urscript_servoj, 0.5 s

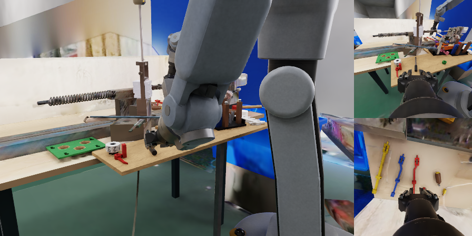R joints 25 51 -92 57 -40 34 -27, 644 -367 59, 28 -5 -96, 23 97 1, 27. L joints 87 -6 10 -96 -51 -35 10, 300 325 49, 62 -58 -52, -69 -73 -1, 33. Camera -71 926 307, 44 -86 -25, -89 -45 0
servoj([0.4283, 0.8975, -1.5994, 0.9997, -0.7040, 0.5957, -0.4678]) # right
rq_move(188) # right
servoj([1.5271, -0.1005, 0.1660, -1.6728, -0.8966, -0.6127, 0.1670]) # left
rq_move(173) # left

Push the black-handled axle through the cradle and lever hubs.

servoj([0.4416, 0.9199, -1.6656, 0.9687, -0.6825, 0.5810, -0.4304]) # right
rq_move(187) # right
servoj([1.5279, -0.1045, 0.1646, -1.6699, -0.8984, -0.6089, 0.1711]) # left
rq_move(171) # left
